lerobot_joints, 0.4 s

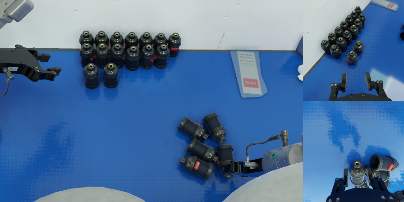R joints 46 47 -92 -129 -60 4 73, 252 -75 55, 28 15 -95, 7 98 17, 38. L joints -59 74 83 -76 -58 0 -47, 474 338 160, 45 -64 -62, -82 -58 0, 39. Camera 5 209 718, 55 -13 -83, -8 -99 11
{"right_j1.pos": 45.9, "right_j2.pos": 47.0, "right_j3.pos": -92.2, "right_j4.pos": -128.8, "right_j5.pos": -60.0, "right_j6.pos": 4.3, "right_j7.pos": 73.1, "right_grip.pos": 54, "left_j1.pos": -59.1, "left_j2.pos": 74.0, "left_j3.pos": 83.2, "left_j4.pos": -76.4, "left_j5.pos": -58.0, "left_j6.pos": 0.3, "left_j7.pos": -47.3, "left_grip.pos": 56}

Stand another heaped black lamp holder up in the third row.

{"right_j1.pos": 46.9, "right_j2.pos": 43.9, "right_j3.pos": -96.6, "right_j4.pos": -122.5, "right_j5.pos": -60.7, "right_j6.pos": 5.8, "right_j7.pos": 68.5, "right_grip.pos": 46, "left_j1.pos": -59.1, "left_j2.pos": 74.0, "left_j3.pos": 83.2, "left_j4.pos": -76.4, "left_j5.pos": -58.0, "left_j6.pos": 0.3, "left_j7.pos": -47.3, "left_grip.pos": 57}
